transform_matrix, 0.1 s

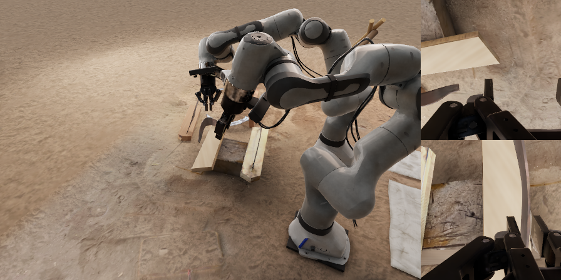R 579 -48 251, -33 63 -70, 94 19 -28, 18. L 375 248 397, 26 -1 -97, 1 100 0, 59. Camera 110 861 943, 34 -67 -66, -89 -45 -1
right matrix: 0.044 0.942 -0.334 0.579 0.751 0.189 0.632 -0.048 0.659 -0.279 -0.699 0.251; gripper: 0.018
left matrix: -0.965 0.012 0.261 0.375 0.011 1.000 -0.007 0.248 -0.261 -0.004 -0.965 0.397; gripper: 0.059

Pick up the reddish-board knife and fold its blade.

right matrix: -0.006 0.948 -0.317 0.566 0.841 0.176 0.512 -0.074 0.542 -0.263 -0.798 0.244
